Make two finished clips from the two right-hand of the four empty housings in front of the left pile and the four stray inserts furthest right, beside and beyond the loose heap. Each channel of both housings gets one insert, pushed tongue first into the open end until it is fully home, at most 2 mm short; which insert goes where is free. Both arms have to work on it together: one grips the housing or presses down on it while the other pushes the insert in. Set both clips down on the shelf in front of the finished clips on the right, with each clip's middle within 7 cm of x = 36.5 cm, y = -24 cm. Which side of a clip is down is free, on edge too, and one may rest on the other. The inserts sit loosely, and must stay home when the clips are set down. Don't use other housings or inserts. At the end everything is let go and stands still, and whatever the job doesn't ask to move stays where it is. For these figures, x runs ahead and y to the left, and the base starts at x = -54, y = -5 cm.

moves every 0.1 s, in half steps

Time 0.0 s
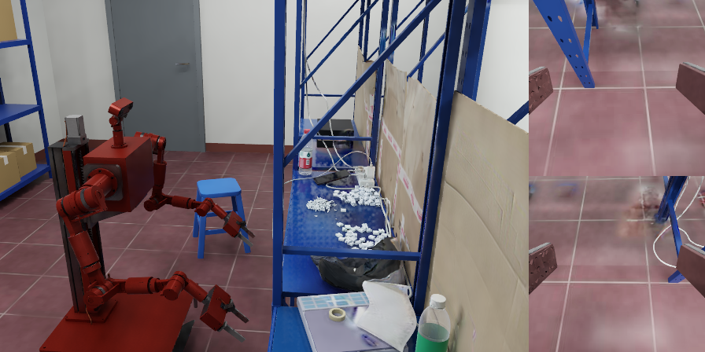C520 R482783607574567495490503401095e358743614 L484798805573568492491498400094e361745823 E500526

R500486500e500486500 L500486500e500486500 B500500498
R501474506e502472502 L500470504e500472502
R501466506e502464502 L500462504e500464502
R500466504e502464500 L502464504e500464500
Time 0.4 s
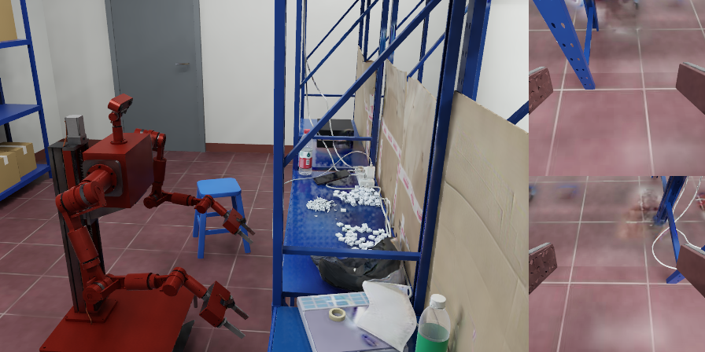C520 R482778606574567494490503401095e358738614 L484793805573568492491498400094e361740823 E500526

R500466502e502464500 L502464504e500464500
R500466502e502464502 L500462502e500464502
R500466504e502462502 L500462502e500462502
R500466504e502462502 L500464504e500462502
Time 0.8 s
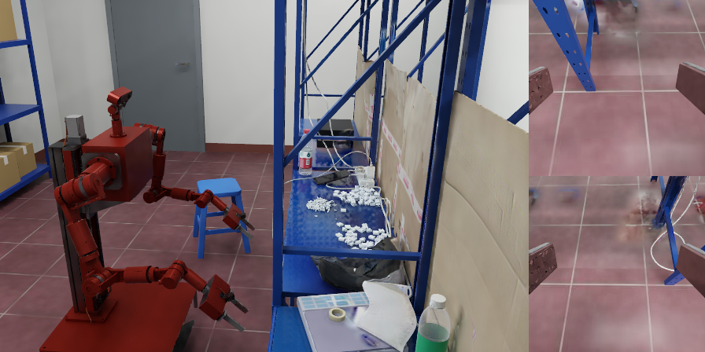C520 R482771606574567494490503401095e358731614 L484786805573568492491498400094e361733823 E500526

R500466504e502464502 L500464504e500464500
R500466504e502464500 L500464502e500464500
R500464504e502464500 L500462502e500464502
R500464502e502464502 L500462504e500464502
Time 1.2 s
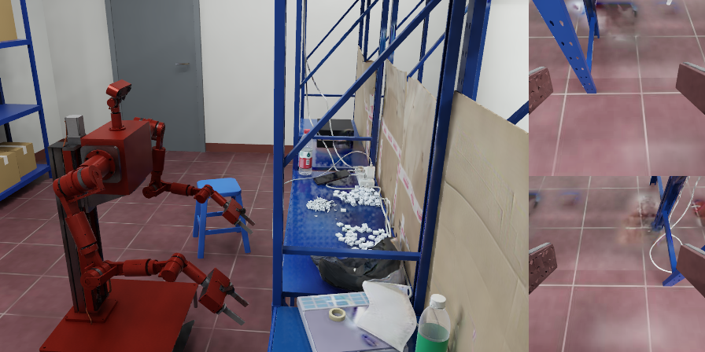C520 R482764606574567494490503401095e358724614 L484779805573568492491498400094e361726823 E500526

R500466504e502464502 L500464504e500464500
R500466504e502464500 L502464502e502464500
R500466504e502464500 L502462502e502464502
R500466504e502464502 L500462504e500462502
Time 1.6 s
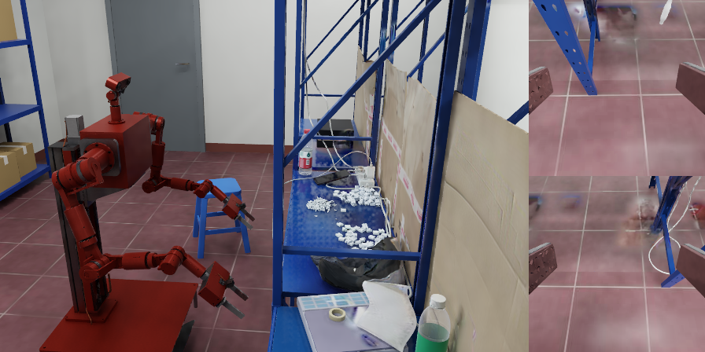C520 R482757606574567494490503401095e358717614 L484772805573568492491498400094e361719823 E500526

R500464504e502462502 L500464504e500462500
R500464502e502462500 L500462502e500464500
R500466502e502464500 L500462502e500464502
R500466504e502464502 L500464504e500464502
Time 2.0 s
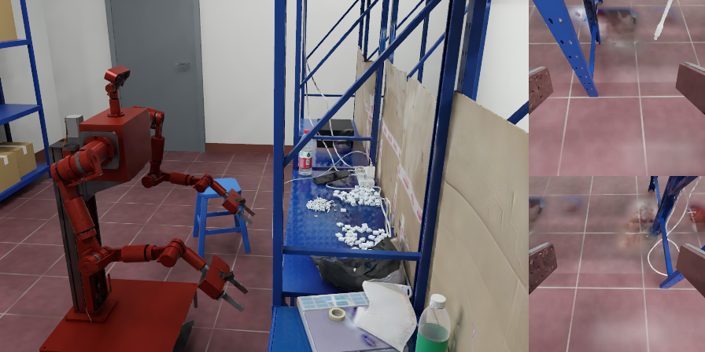C520 R482751606574567494490503401095e358711614 L484766805573568492491498400094e361713823 E500526

R500466504e502464502 L502464502e502464500
R500474504e502472502 L502472502e502472500
R500488504e502486502 L500484502e500486502
Re502492500 L500494504e500492502
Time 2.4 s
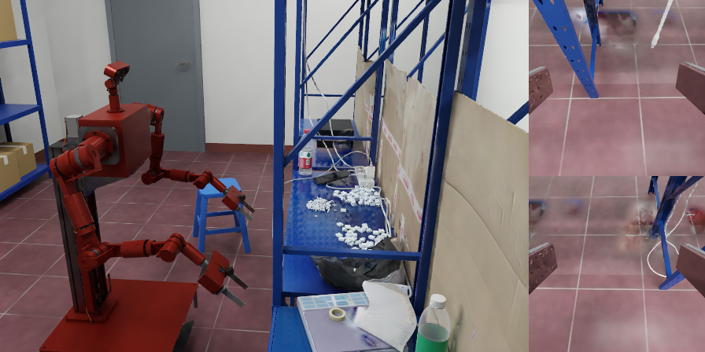C520 R482746606574567494490503401095e358707614 L484761805573568492491498400094e361709823 E500526

Re500492500 L502498504e500492500
Re500492502 Le500492500
Re500492502 Le500492500
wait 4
L496500504e498498504
L490506521500500502500e496496516
L482516542503498506500e491494533
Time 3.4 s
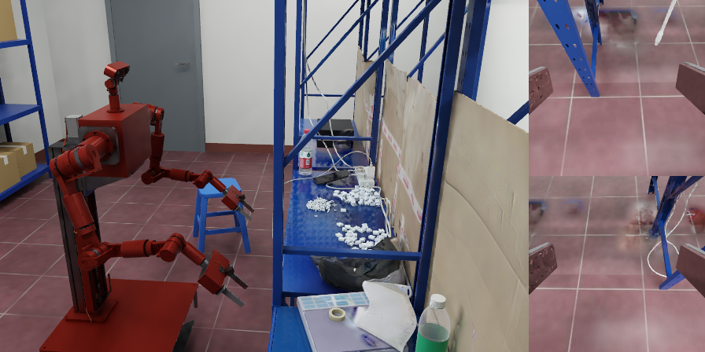C520 R482746606574567494490503401095e358707613 L483762808572568492491499400094e361708827 E500526

L474524563503498508500e489490549
L465526582503498510500e484484566
L459526598505496512500e481476580
L456522613505496512500e480468590
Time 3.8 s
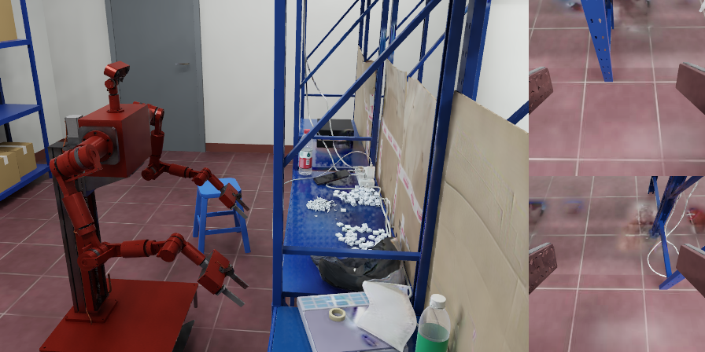C520 R482746606574567494490503401095e358707613 L476767826567574496493501400094e357704841 E500526

L453514621505498514500e481458598
L452502627505498514500e484446604
L454490629507498513500e488434608
L457476625507498513500e494420607
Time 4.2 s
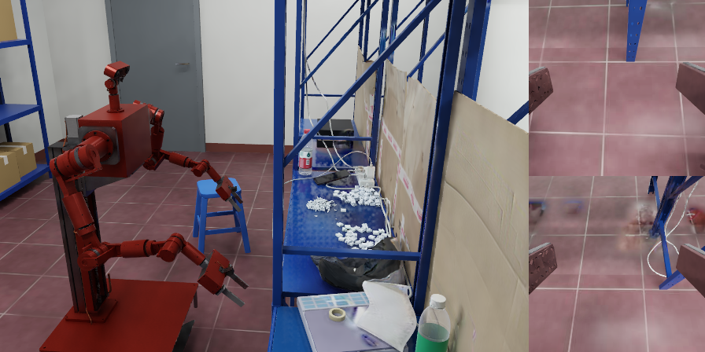C520 R482746606574567494490503401095e358707613 L466767853559580500495504400094e355692862 E500526

L465462616505500514500e504408604
L474452603505500514500e513398597
L482442588507502513500e524390588
L490434569505506514500e533384577
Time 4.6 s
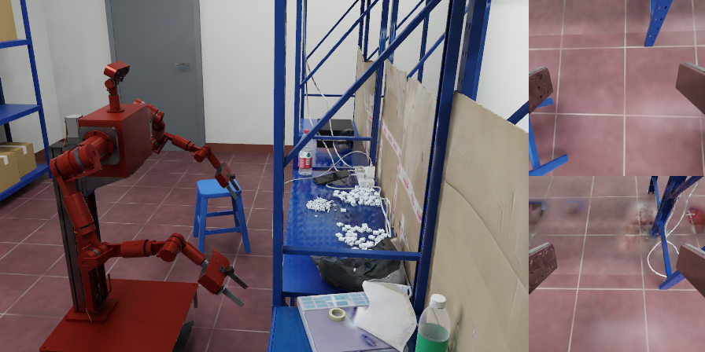C520 R482746606574567494490503401095e358706613 L461757874551586503494507400094e358671882 E500526

L499432548503506514500e544380564
L504432526503508514500e557380551
L508434503503510516500e566382536
L512440483501510516500e572386519
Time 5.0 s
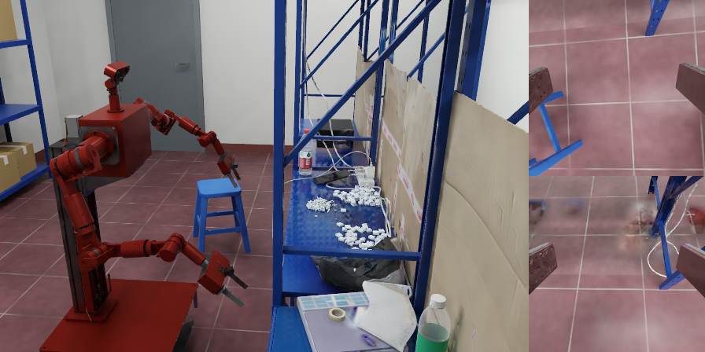C520 R482746606574567494490503401095e358706613 L462742878542591502487508401094e370647892 E500526

L513446467501512516500e577394507
L509456451500512516500e580402493
L506464439500512516500e579412483
L497478430500512518500e580424474
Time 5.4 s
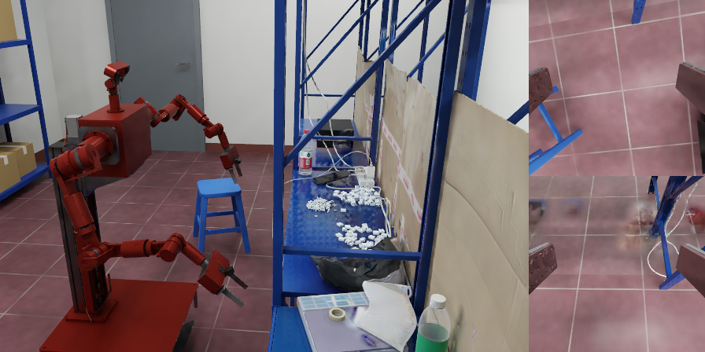C520 R482746606574567494490503401095e358706613 L463735869532595499479506402094e384629891 E500526

L498478432500510516500e573434469
L491490430498510516500e567448466
L488494435499510514500e559458464
L486496441499508512500e551466467
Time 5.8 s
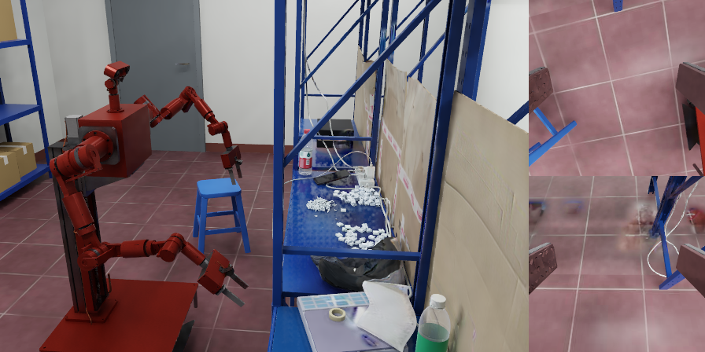C520 R482746606574567494490503401095e358706613 L462731853520598496471502404094e399617884 E500526

L487498451499506512500e541476470
L489500465499504508500e530484477
L492502481e515490489
L497500494e506496495
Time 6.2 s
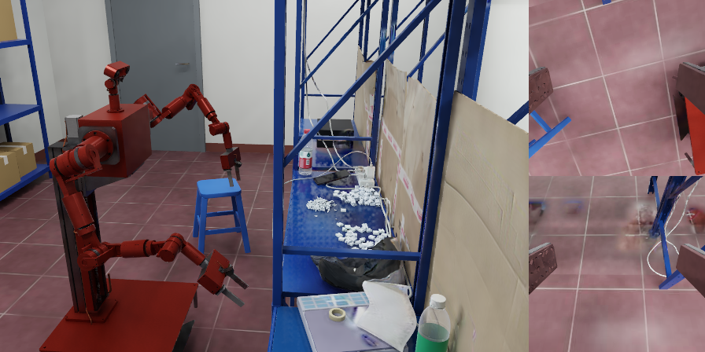C520 R482746606574567494490503401095e358706613 L460732847515599494468500405094e404613880 E500526

hold
hold
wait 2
R495502492e496500496
R483508471500504502500e486500483
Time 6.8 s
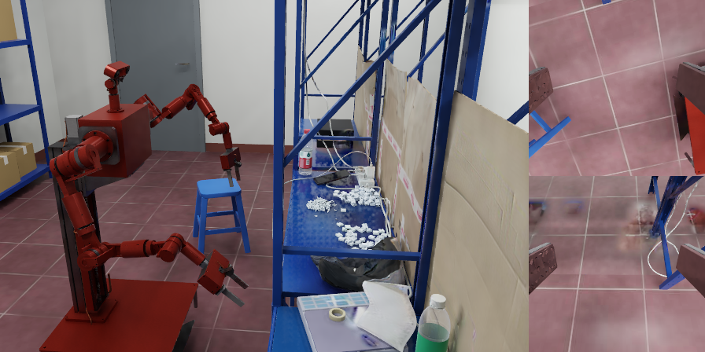C520 R481747605574568494489503401095e357706612 L460732847515599494468500405094e404613880 E500526

R465518445500508504500e471500469
R446526419500512504500e453498452
R426532396501514506500e438494438
R410528376501516506500e425486427
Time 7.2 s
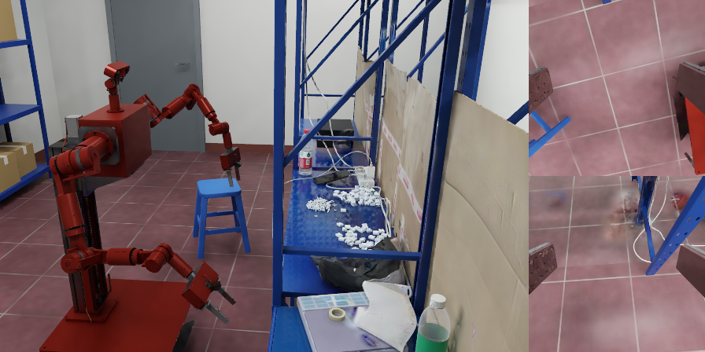C520 R468752587570571489481503402095e347705601 L460732847515599494468500405094e404613880 E500526

R397520363499518506500e416474416
R386508356497518508500e409460408
R382492352495516509500e404444402
R382474356495514507500e404424399
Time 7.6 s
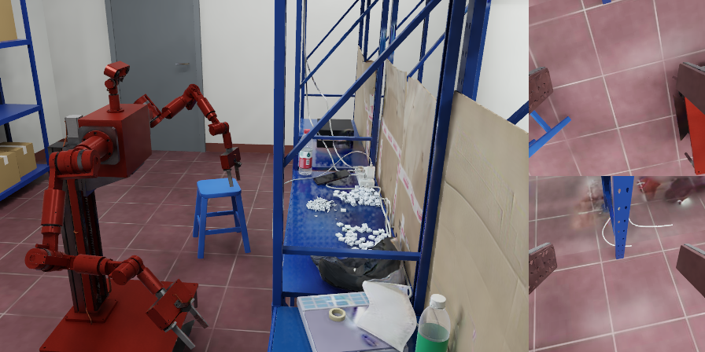C520 R445753557564574479468500405095e328695582 L460732847515599494468500405094e404613880 E500526

R385456366495512507500e408404398
R394438381493508509500e418386401
R410426402493504509500e435370406
R429418426495500511500e454356414
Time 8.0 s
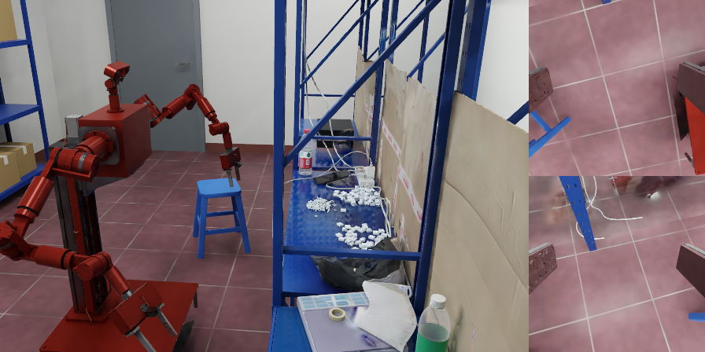C520 R426741536559576473463496407095e313675564 L460732847515599494468500405094e404613880 E500526

R447416451497496510500e475346422
R466420477499494512500e498342432
R480430504502490516500e523344444
R493440529502488516500e542350456
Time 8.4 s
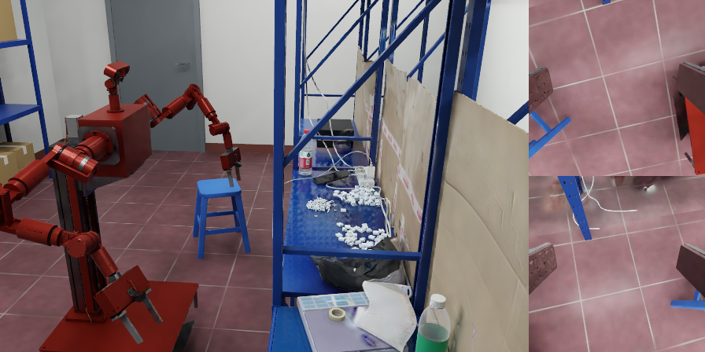C520 R417725531553581475467492406095e312643550 L461732846515599494468500405094e405613879 E500526

R499456548506488518500e559362468
R502472564508486521500e576376478
R501488576508486521500e585394488
R498496583508488521500e588410497
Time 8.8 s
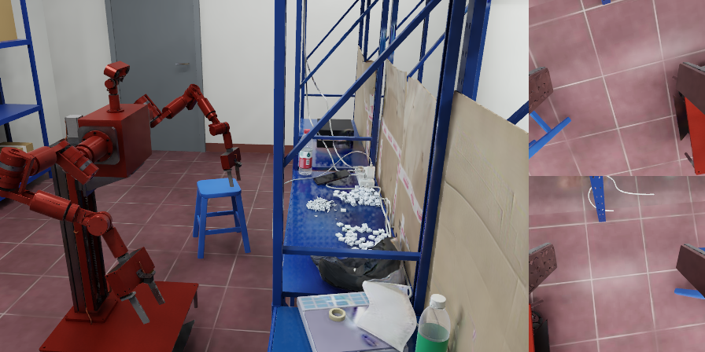C520 R418718546542589485478494403095e329615545 L461732846515599494468500405094e405613879 E500526

R494506583510490521500e589428503
R492510579510490521500e583444508
R489514571510492519500e573458511
R488514559508494515500e561470512
